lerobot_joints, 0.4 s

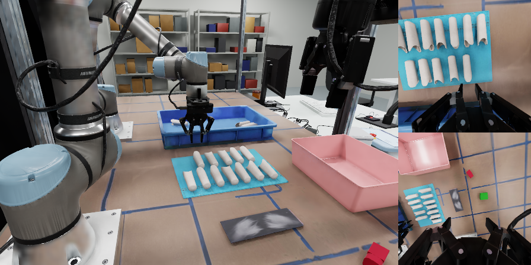R joints 65 -89 86 -83 -91 -13, 496 -461 350, -7 1 -100, -21 -98 0, 87. L joints -118 -103 -115 -52 89 -294, 385 14 85, -1 -3 -100, -100 6 1, 34. Camera 213 -791 448, 20 90 -37, 98 -22 1
{"right_j1.pos": 65.1, "right_j2.pos": -89.0, "right_j3.pos": 85.7, "right_j4.pos": -83.4, "right_j5.pos": -90.7, "right_j6.pos": -13.0, "right_grip.pos": 99, "left_j1.pos": -117.7, "left_j2.pos": -103.1, "left_j3.pos": -114.6, "left_j4.pos": -51.5, "left_j5.pos": 88.6, "left_j6.pos": -294.0, "left_grip.pos": 38}

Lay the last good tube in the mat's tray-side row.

{"right_j1.pos": 65.1, "right_j2.pos": -89.0, "right_j3.pos": 85.7, "right_j4.pos": -83.4, "right_j5.pos": -90.7, "right_j6.pos": -13.0, "right_grip.pos": 100, "left_j1.pos": -113.4, "left_j2.pos": -95.3, "left_j3.pos": -114.3, "left_j4.pos": -59.8, "left_j5.pos": 88.6, "left_j6.pos": -277.6, "left_grip.pos": 46}
